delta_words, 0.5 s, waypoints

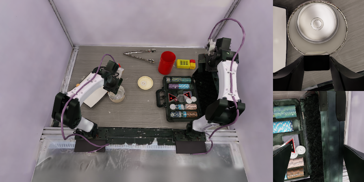R 440 729 529, 19 84 51, 98 -19 -5, 87. L -136 863 455, 16 94 29, 91 -2 -42, 40. Camera 981, 1 88 47, 100 -1 0

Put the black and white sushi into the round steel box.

R left 138 down 28 near 5 tipnear 1 ccw 1 tipleft 3 L right 3 up 9 away 9 tipaway 4 cw 1 tipright 1 close 29
